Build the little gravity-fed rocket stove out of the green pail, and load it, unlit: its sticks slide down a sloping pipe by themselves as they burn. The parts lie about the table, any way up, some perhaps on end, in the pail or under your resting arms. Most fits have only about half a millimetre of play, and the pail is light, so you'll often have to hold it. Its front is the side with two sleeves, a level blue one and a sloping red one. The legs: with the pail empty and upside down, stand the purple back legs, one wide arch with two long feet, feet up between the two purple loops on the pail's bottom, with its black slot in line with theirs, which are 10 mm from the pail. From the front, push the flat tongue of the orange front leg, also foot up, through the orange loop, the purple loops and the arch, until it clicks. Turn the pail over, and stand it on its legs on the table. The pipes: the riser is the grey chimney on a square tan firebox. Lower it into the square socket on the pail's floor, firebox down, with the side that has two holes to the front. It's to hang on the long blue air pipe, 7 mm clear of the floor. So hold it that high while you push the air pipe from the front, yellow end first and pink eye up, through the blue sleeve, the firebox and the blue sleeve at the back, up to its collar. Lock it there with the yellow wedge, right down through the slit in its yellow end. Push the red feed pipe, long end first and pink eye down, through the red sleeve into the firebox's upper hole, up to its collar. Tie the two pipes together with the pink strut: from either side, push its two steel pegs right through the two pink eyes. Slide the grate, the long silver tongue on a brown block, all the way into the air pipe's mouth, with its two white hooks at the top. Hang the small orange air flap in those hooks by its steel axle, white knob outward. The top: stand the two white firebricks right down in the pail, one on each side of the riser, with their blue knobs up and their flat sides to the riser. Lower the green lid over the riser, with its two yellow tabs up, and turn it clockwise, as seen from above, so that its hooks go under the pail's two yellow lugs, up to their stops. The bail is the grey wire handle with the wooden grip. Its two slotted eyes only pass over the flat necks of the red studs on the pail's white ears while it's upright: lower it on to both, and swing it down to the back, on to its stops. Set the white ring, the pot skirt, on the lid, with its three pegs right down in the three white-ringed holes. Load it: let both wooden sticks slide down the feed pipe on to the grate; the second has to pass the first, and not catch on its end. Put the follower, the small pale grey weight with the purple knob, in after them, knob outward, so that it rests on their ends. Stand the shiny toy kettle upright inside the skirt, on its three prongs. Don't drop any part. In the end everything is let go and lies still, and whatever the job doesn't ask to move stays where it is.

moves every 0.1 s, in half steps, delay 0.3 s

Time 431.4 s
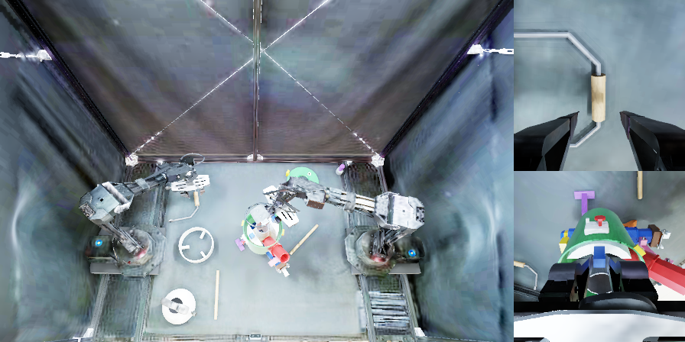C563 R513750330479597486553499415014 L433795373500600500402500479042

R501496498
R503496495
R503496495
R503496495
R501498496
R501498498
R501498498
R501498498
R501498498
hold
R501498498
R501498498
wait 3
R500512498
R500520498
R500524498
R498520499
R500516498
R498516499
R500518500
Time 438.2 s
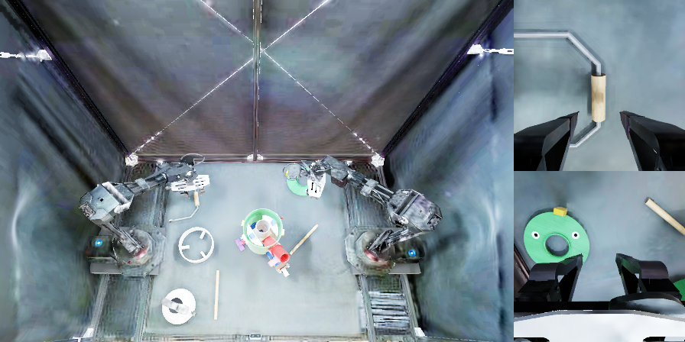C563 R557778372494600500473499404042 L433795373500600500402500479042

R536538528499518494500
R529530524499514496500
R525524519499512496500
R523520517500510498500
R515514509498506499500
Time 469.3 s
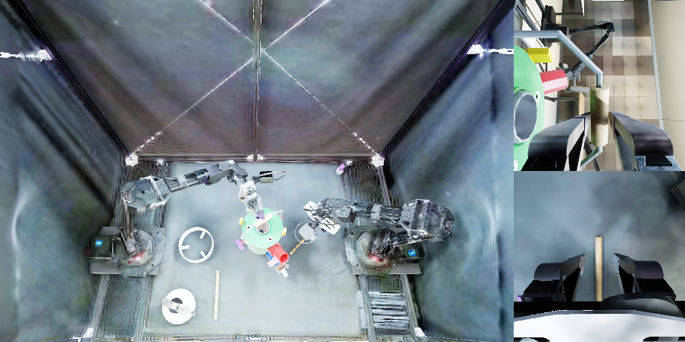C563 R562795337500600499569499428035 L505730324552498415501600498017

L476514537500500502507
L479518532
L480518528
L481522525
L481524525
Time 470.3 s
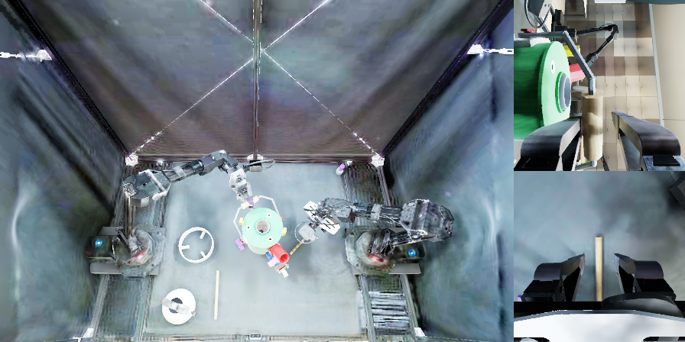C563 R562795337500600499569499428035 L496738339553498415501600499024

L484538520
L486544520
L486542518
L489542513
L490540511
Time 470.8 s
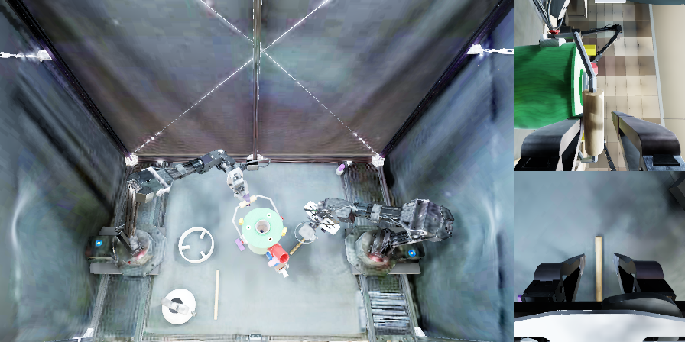C563 R562795337500600499569499428035 L493746344553498415501600499024

L492542508
L493544506
L495544503
L496544501
L498542499
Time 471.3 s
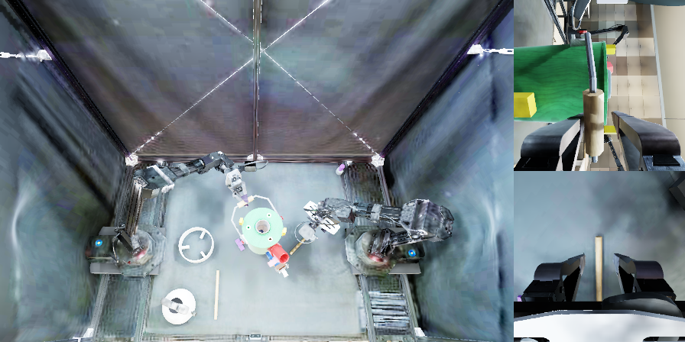C563 R562795337500600499569499428035 L491754346553498415501600499024

L500536498
L501530496
L499516496
L499514496
L501514494
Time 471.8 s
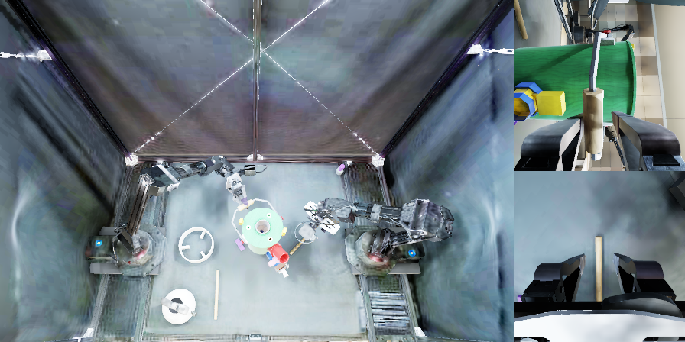C563 R562795337500600499569499428035 L491763347553498415501600498024

L501516494
L502516491
L502516491
L500512492
L500506492
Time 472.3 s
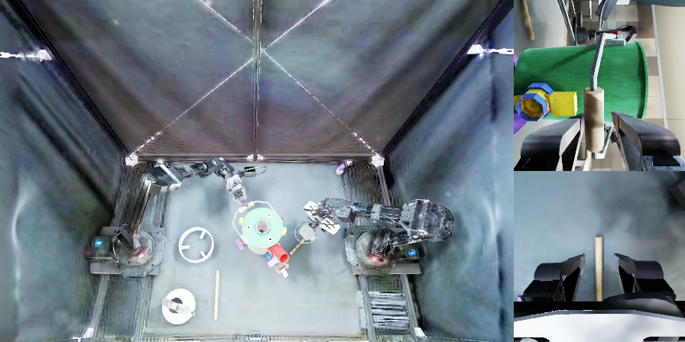C563 R562795337500600499569499428035 L491767347553498416501600498024

L500502492
L500500492
L500500492
L500500492
L500500492
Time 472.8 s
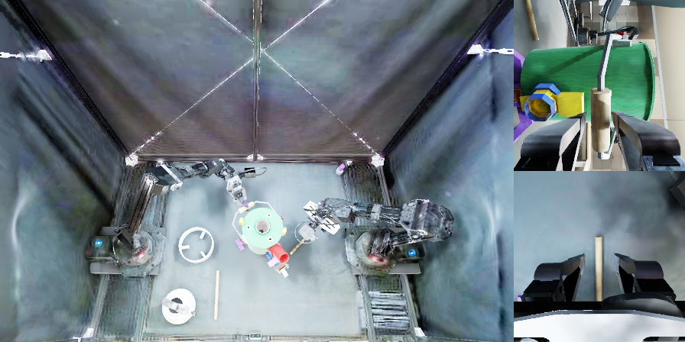C563 R562795337500600499569499428035 L491769347554498416501600498024

L501500494
hold
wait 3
L500498500500502500513
L500498500500502500513
L500500500500500500508
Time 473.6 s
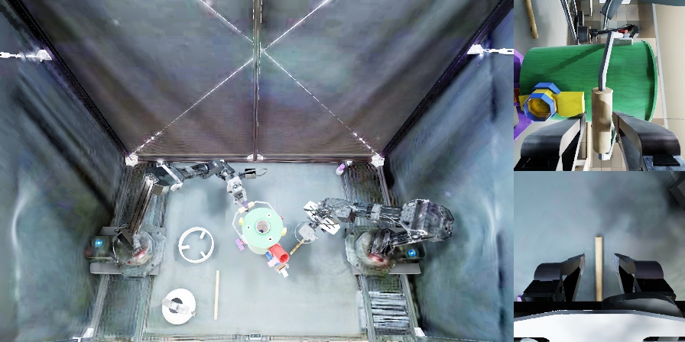C563 R562795337500600499569499428035 L491769346553498415500600498024

hold
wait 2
L490498519
L479498538
L450496556509508504500
L426494568519514510500
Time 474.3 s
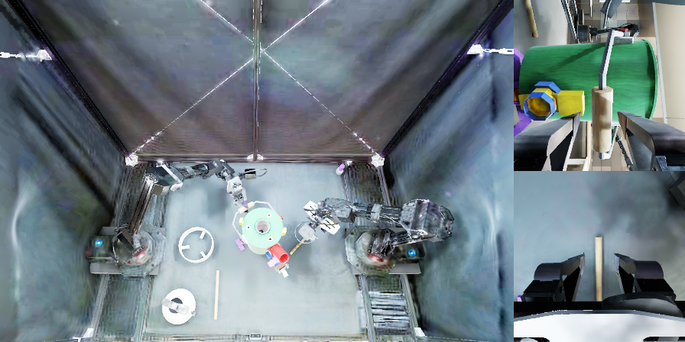C563 R562795337500600499569499428035 L491769346552498415500600498037

L416486527535528516500
L415474482548540519500
L421458447558550517491
L422458435561552514491
L419464431564552509494
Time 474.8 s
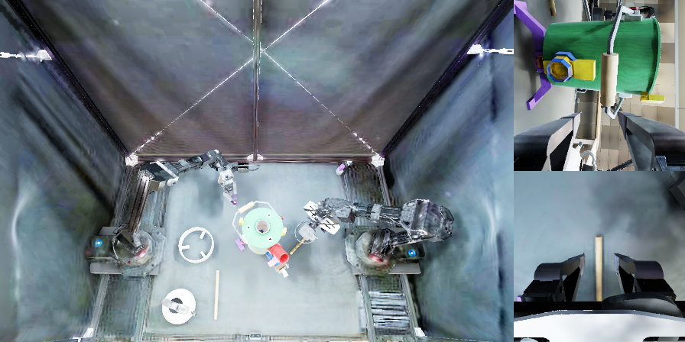C563 R562795337500600499569499428035 L478770352541512410493599510037

L415470432563552505500
L416476436565552498500
L416484436565552494500
L419498438565554488500
L419508438564554484500
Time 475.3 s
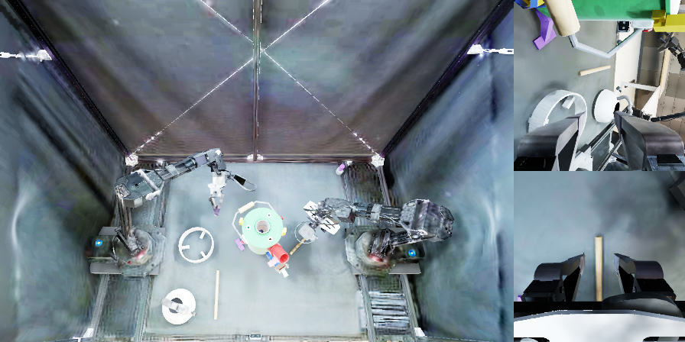C563 R562795337500600499569499428035 L459762336499558419501581558028

L419526440562556476500
L420540442561558473500
L424564442556558470500
L428580443553558466500
L441580455542546469500
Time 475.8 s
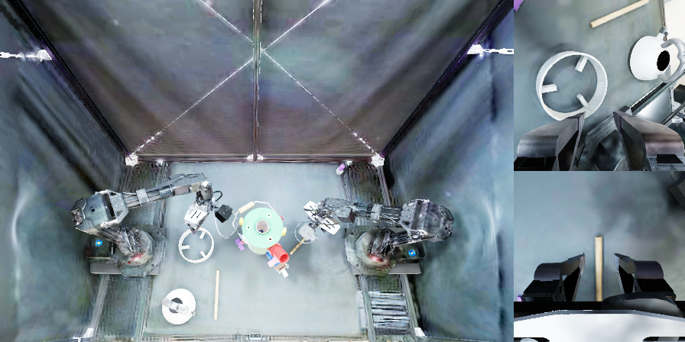C563 R562795337500600499569499428035 L442764323483587455537548579028

L456574465533536473500
L470562479522526482500
L477554483517520486500
L485540489512514491500
L490530494511508493500
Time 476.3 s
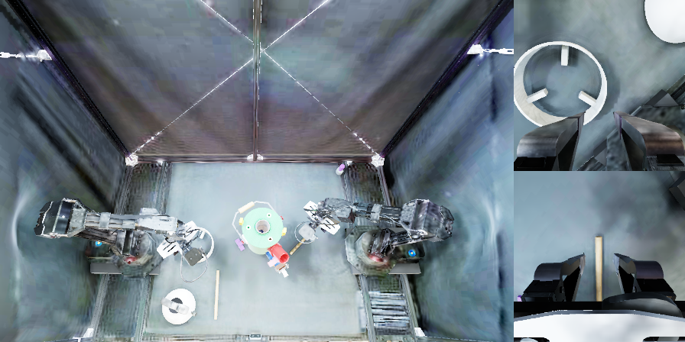C563 R562795337500600499569499428035 L428779311494599490573511568028

L496518499505504497500
L500512502
L503506503
L503506503
L503504503
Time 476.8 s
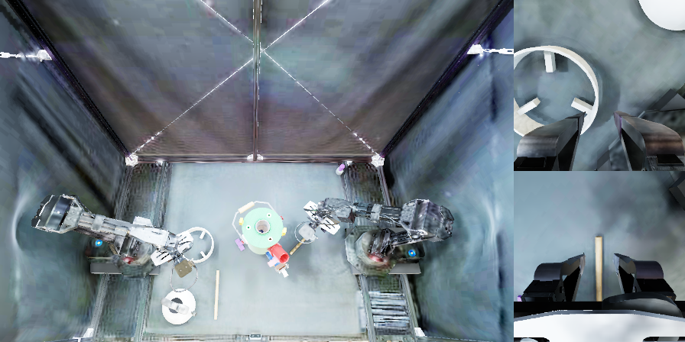C563 R562795337500600499569499428035 L424785308500600497580501561028

L503504503
L503504503
L503504503
L503504503
L503504503
L501504504
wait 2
L500520502
L502534501
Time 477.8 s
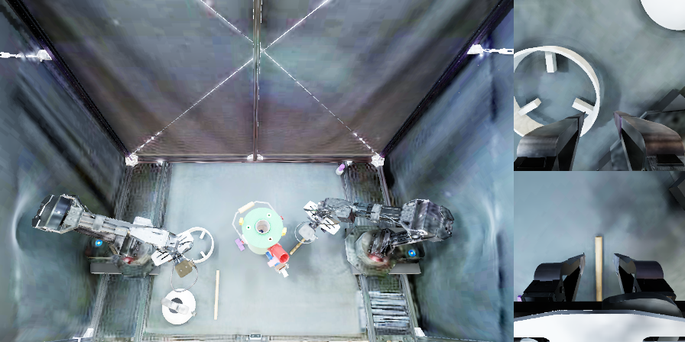C563 R562795337500600499569499428035 L425786308501600498580501560028

L502540501
L500526502
L498524500
L499522502
L500522502
L499520502
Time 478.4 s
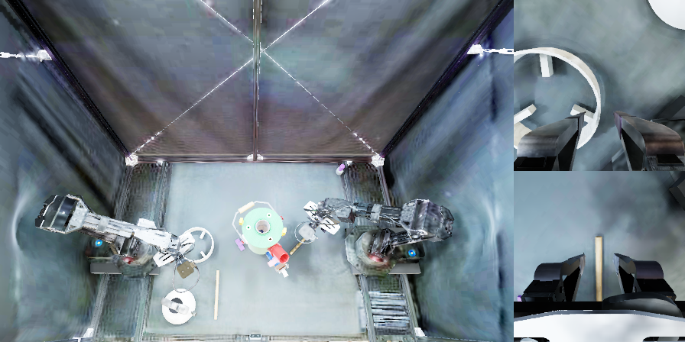C563 R562795337500600499569499428035 L425791308501600498580501560028

L500518502
L499520502
L499518502
L499512502
L497506503
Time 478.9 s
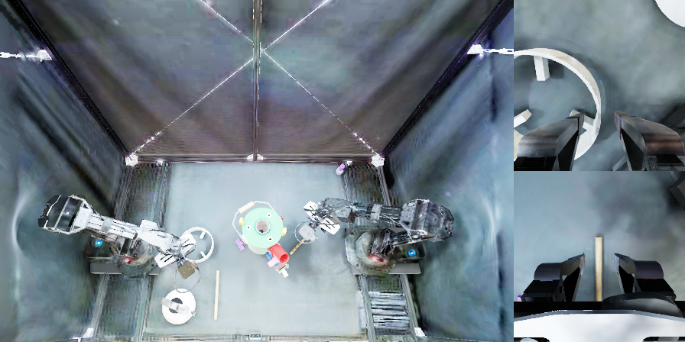C563 R562795337500600499569499428035 L425796308501600498580501561028

L499504502
L499504502
L499504502
L497502503
L497502503
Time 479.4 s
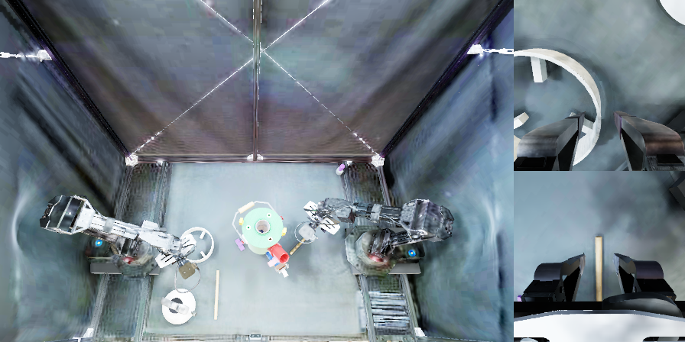C563 R562795337500600499569499428035 L425797308501600498580501561028

L497502503
hold
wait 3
L500500500502500500472
L500500498500500500472
L500500498500500500486
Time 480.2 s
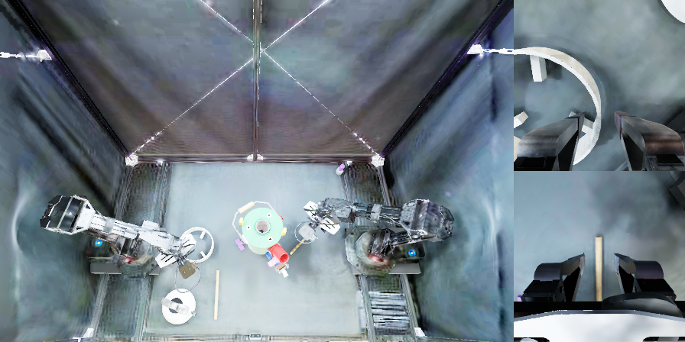C563 R562795337500600499569499428035 L425797309500600498579501561028

hold
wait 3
L501476498
L501454498
L514412499
L531382499
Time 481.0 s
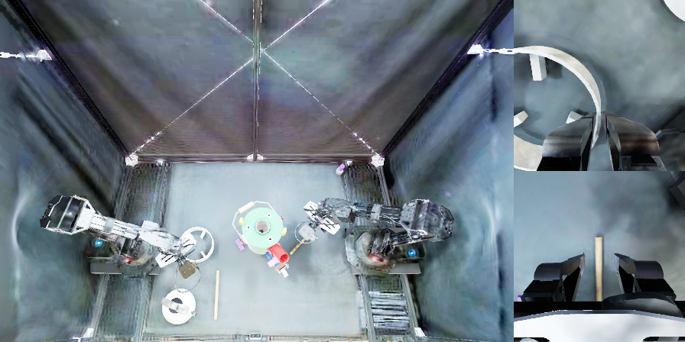C563 R562795337500600499569499428035 L424797309499600499579501561003

L539368501
L546366503
L550366504499502496498
L553366506
L557368507
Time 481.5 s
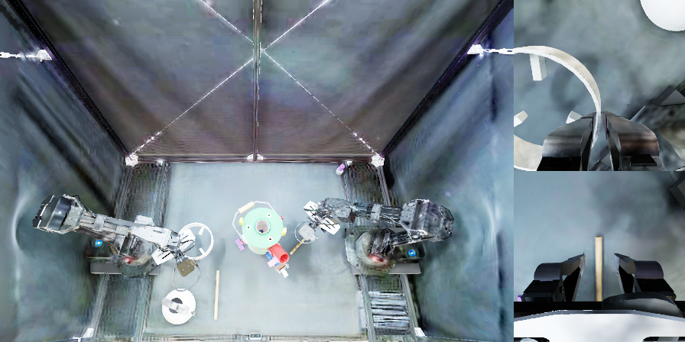C563 R562795337500600499569499428035 L428776309498600499579502561003

L559372506499502496498
L566374508
L568376508499504496498
L576382508
L582386509501504496498
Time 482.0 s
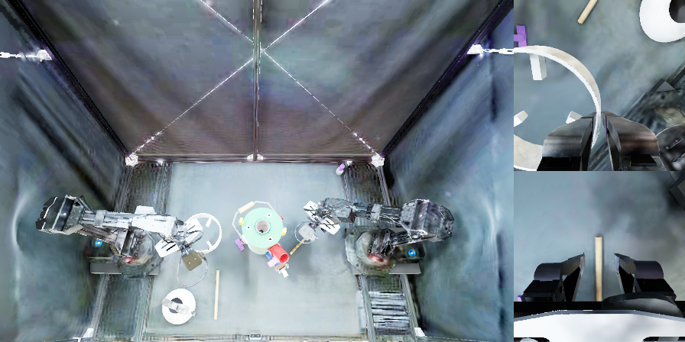C563 R562795337500600499569499428035 L439750310498600499581502559003

L597402511501504494498
L608414513501506494498
L619446516501504494498
L624468517499504496498
L619498516499504496498
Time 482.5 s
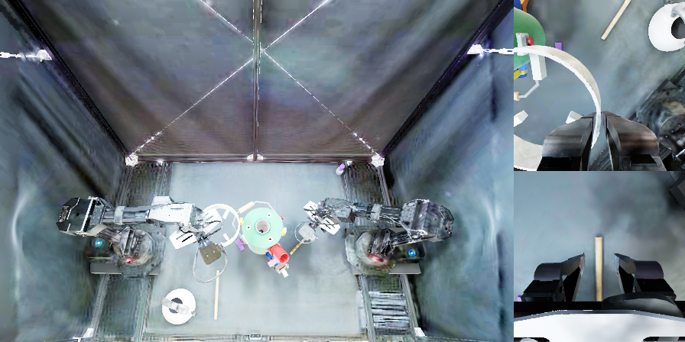C563 R562795337500600499569499428035 L456730311498600499582502557003

L613516515501504494498
L585520512500504492498
L563518511500502492498
L542514510500502492498
L533510508500502492498
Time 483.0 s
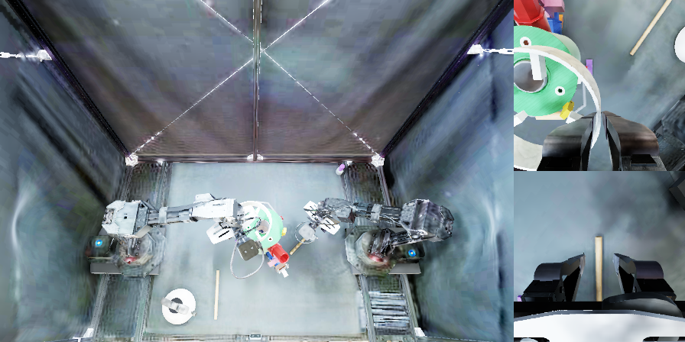C563 R562795337500600499569499428035 L483732313497600499585503553003

L520506507500500492498
L512502507501500494498
L504496507
L499492506
L499488506
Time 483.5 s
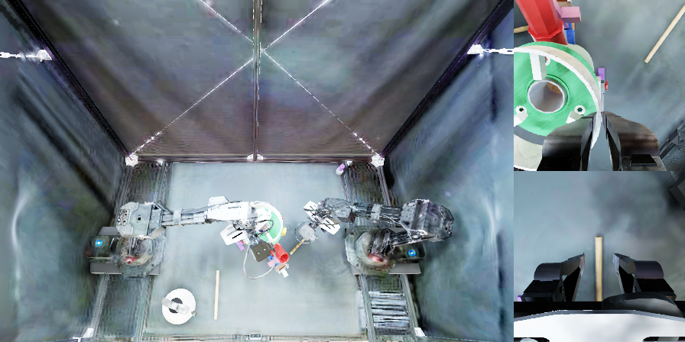C563 R562795337500600499569499428035 L489738314498600499585502552003

L499488506
L499488506
L499488506
L498488507
L498488507
L499486504
L499486504
L499486504
L499486504
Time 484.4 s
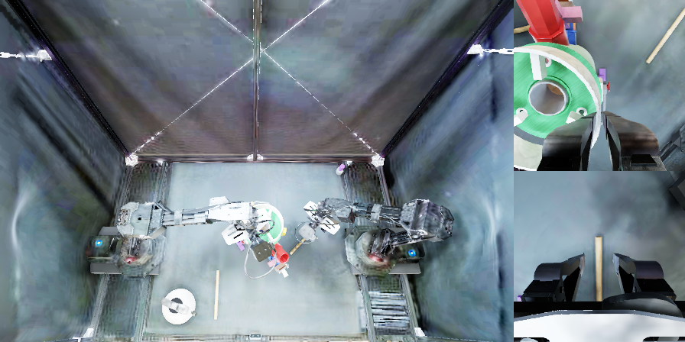C563 R562795337500600499569499428035 L490739314498600499585502552003

L499486504
L499486504
L499486504
L499486504
L499486504
L499486504
L499486504
L499486504
L498478507500500492498
L497466511499500488498
L494468510500498490498
L493468506500498492498
L494476501501500494498
L496480499
L496482499499500496498
L496484499
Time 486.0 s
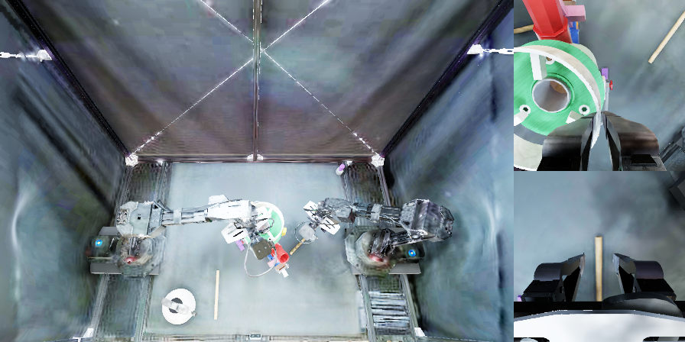C563 R562795337500600499569499428035 L490738315499600499585501553003

L496486499
L499486496
L500488498
L498488499500500498498
L498488499
L498488499
L500488498
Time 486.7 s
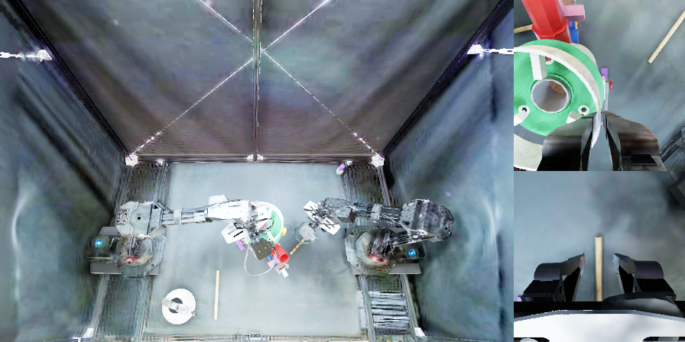C563 R562795337500600499569499428035 L490739315499600499585502553003

L501488498
L500488498
L501488498
L500488498
L501488498
L500488498
L501488498
L500488498
L501488498
L500488498
L501486498
L500488498
L501486498
L500488498
L501486498
L500486498
L501486498
L501474498500500492498
L503462495501500485498
L503466495501500487498
L501466494499500488498
L499470496500500492498
L499474496500500492498
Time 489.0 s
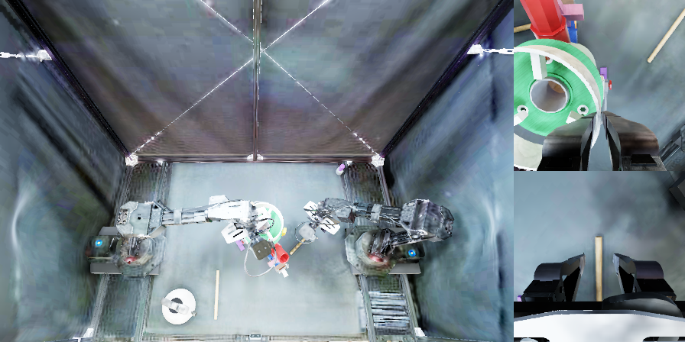C563 R562795337500600499569499428035 L490739315499600499585502553003

L497476497501500494498
L497480497
L497484497499500496498
L497484497
L497486497
L499488496
L497488497
L497488497
L497486497
L497484497
L497484497
L497484497
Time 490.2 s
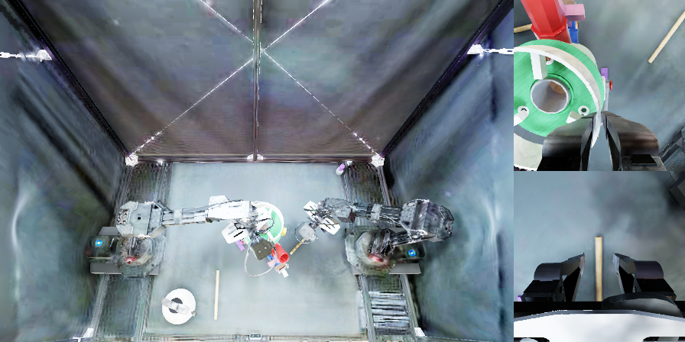C563 R562795337500600499569499428035 L490739315499600499585502553003

L497484497
L497484497
L497484497
L497484497
L498484499
L498484499
L498484499
L498484499
L498484499
L498488499
L500492498
L500494498
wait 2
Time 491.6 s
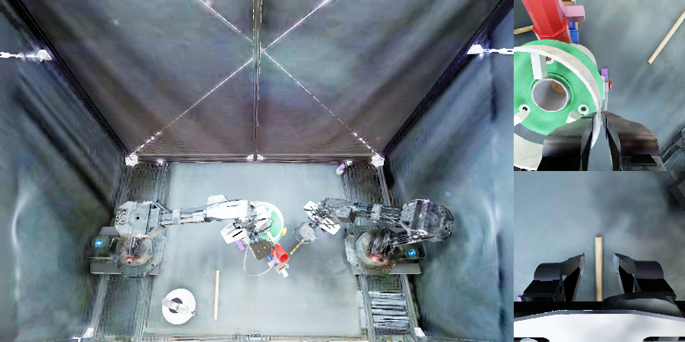C563 R562795337500600499569499428035 L489738315500600498585501552003

L502508500
L501516498
L501522498502498500498
L500524498
L500520498
L500518498
L498518500
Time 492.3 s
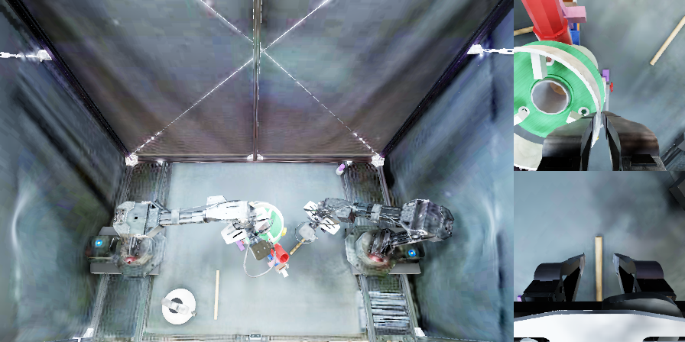C563 R562795337500600499569499428035 L490740315501600499585500553003

L498520500
L498516499
L500512498
L500506498
L498504499
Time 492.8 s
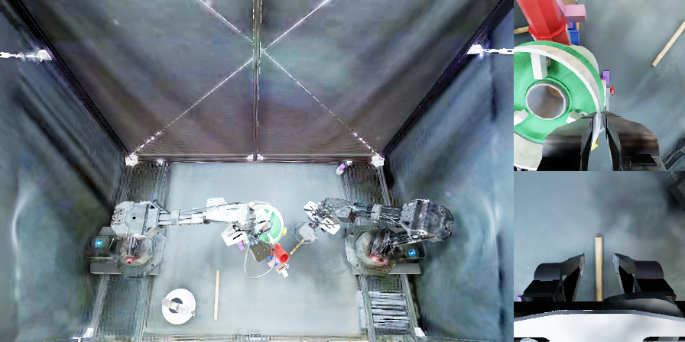C563 R562795337500600499569499428035 L490743315502600499585499553003

L498504499
L498504499
L498504499
L498504499
hold
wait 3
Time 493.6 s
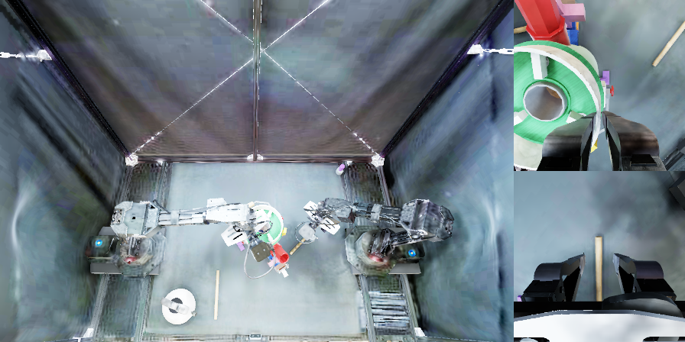C563 R562795337500600499569499428035 L490744315501600499585499553003

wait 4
L500502500500500500519
L500502500500500500519
L500502500500500500514
hold
hold
L502498501
L502498501
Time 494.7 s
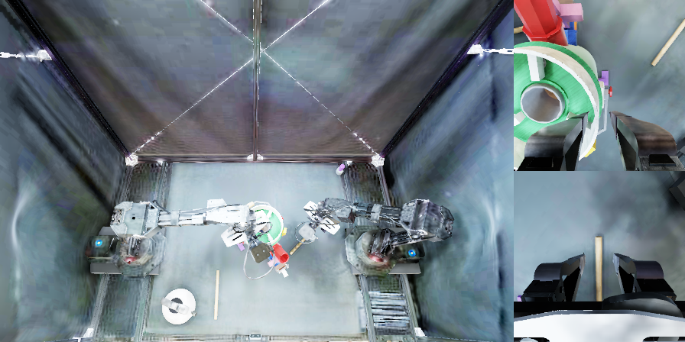C563 R562795337500600499569499428035 L489744314501600499585500553020

R500518500 L502498501
R500532500 L502498501
R502540500 L502498501
R502528500
R503524497
R503524497
R505526497
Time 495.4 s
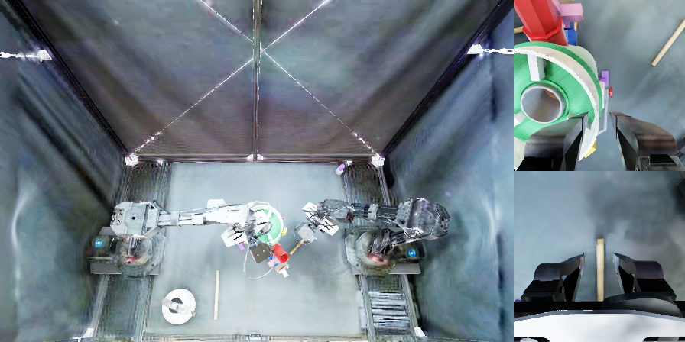C563 R561799337500600499569500428035 L489744314501600499585500553021

R503524497
R503522497
R505522497
R505520497
R503514497
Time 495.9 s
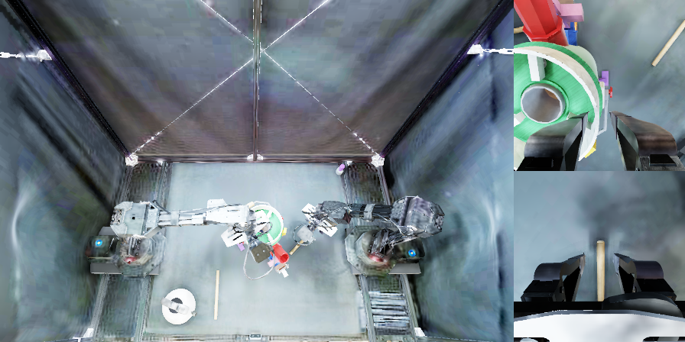C563 R561803338500600499569500428035 L489744314501600499585500553021

R505510497
R503506497
R505506497
R505506497
R505504497
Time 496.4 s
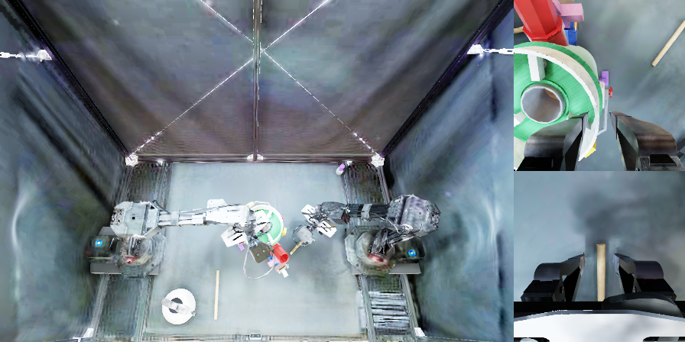C563 R561805337499600499569500428035 L489744314501600499585500553021

R505504497
R505504497
R505504497
R505504497
R503504497
R504502499
R502502500
R501502498500500500465
R500500498500500500465
R500500500500500500478
R500500500500500500492
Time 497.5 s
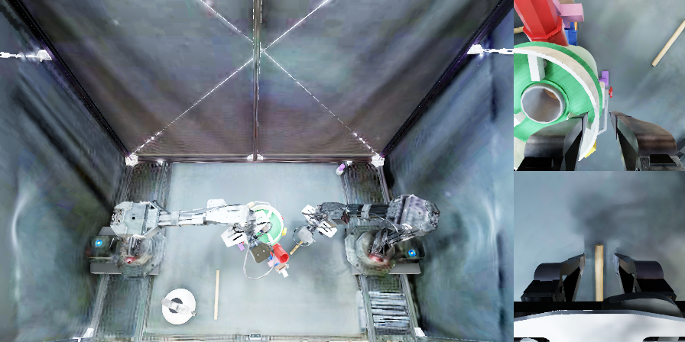C563 R562806337500600499569499428023 L489744314501600499585500553021

R500500500500500500492
R500500500500500500492
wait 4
L500480500
L500460500
L486438477500506500500
L474432453500512502500
L461470419501522504500
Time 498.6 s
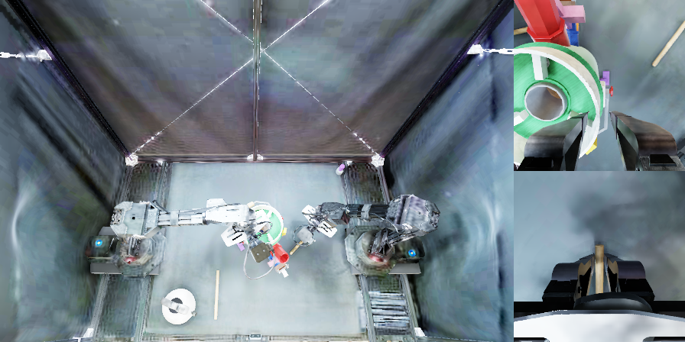C563 R562806337500600499569499428010 L489740314502600499585498553021

L453508394499530504500
R500476500 L451552393499530504514
R500452498 L451580403499526504514
R501412487498512507492 L456600414501522504508
R503386477495524512492 L460608421501522504500
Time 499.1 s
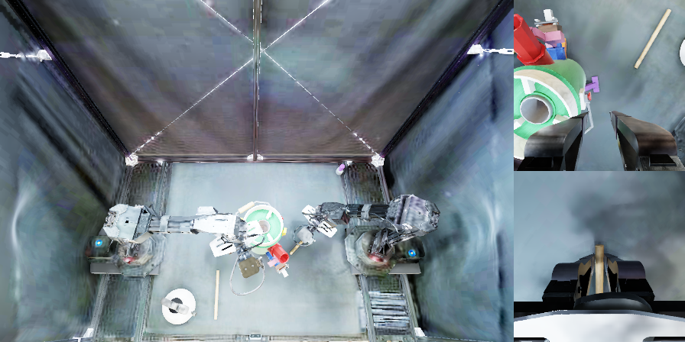C563 R562806337501600498569499428010 L483733301503600499591498542024

R503374460489538515492 L461614425501520504500
R504374448485544516492 L462616429501520504500
R501378436482546517492 L462618431501518504500
R495382429480546517492 L462620431501518506500
R488386418476546518492 L460622431503518505500
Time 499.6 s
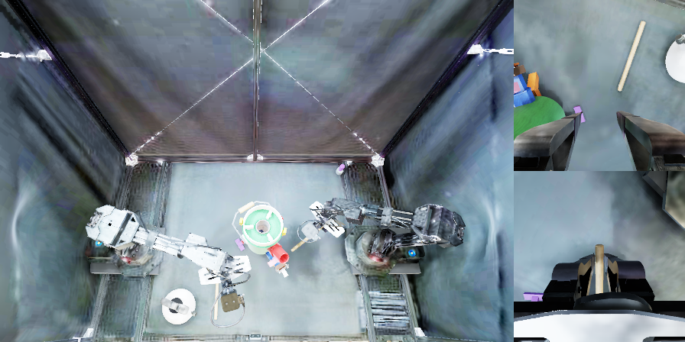C563 R565787332496600494556497417010 L474752283502600498597498526034

R485388413472546519491 L459626432503518505500
R479394408467546518492 L459628432504520507500
R477396405465546517492 L457626434504520507500
R470400402461546516492 L462606447504516507500
R467402399457546517492 L468586461504512507500
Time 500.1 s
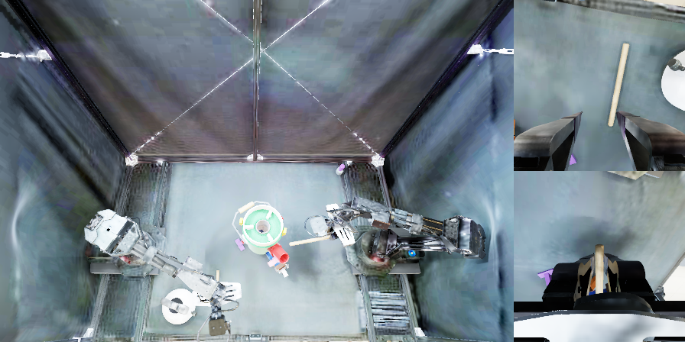C563 R564763315479596481521486403010 L468773268503600497599497513034

R463406398452546514492 L471568474504508507500
R458406395448548515492 L472560480506506507500
R451410395439548513492 L475552483506506507500
R449410395433548512492 L476546487506506507500
R447412404426550508492 L479538497506504507500
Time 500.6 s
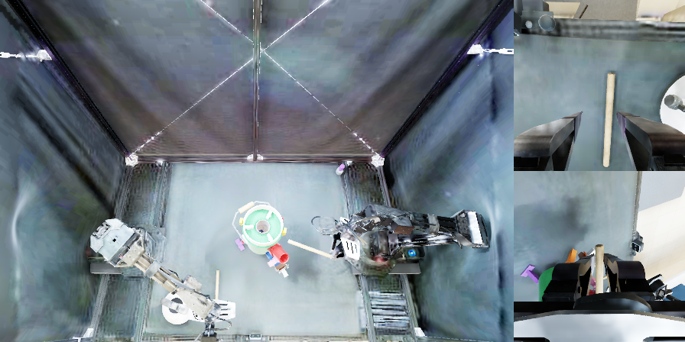C563 R558744295460585464484455412010 L463788257503600496600497503034

R447414410423548507492 L483532504506502507500
R447426429418544502492 L485530508506502507500
R451438442417540496492 L485526506504500507500
R450450465413540490492 L483528506504500507500
R453456477410536487492 L483528508506502507500
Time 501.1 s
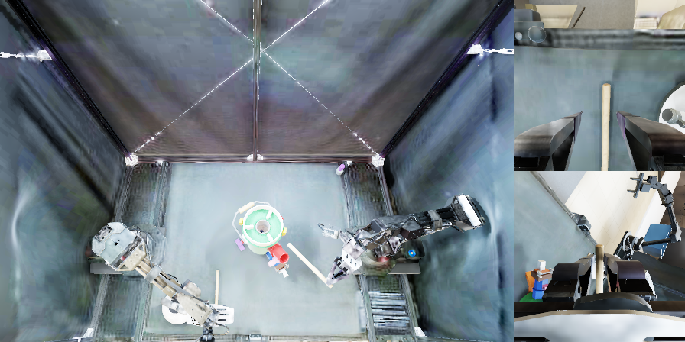C563 R548726272437554443458416467010 L462791255503600497600497501034

R463468491422528486492 L485526508506502507500
R470478503437522487492 L485526508506502507500
R476486510452516489492 L485524506504500507500
R477490514458514490492 L485524506504500507500
R481498515471510493492 L485526508506502507500
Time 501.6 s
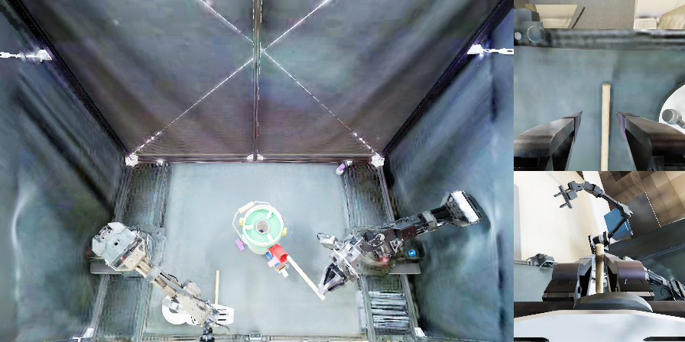C563 R540718267426523437449420531010 L462791255503600497600497501034

R483504514483506496492 L487526507506502507500
R488504511491502498492 L487524507506502507500
R493502504 L485526508506500507500
R496502501 L487524505503500505500
L487524505503502505500
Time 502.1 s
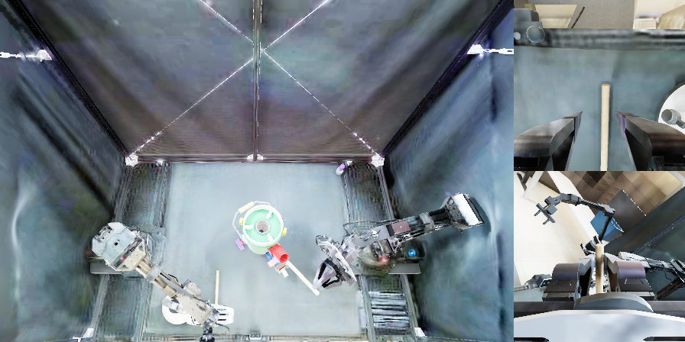C563 R536718270422513439448431550010 L461791255502600497600498501034

R496500499 L487524505503502505500
R496500499 L485524508506500507500
R496500499 L485524508506500507500
L485524508506502507500
L487524505504502507500
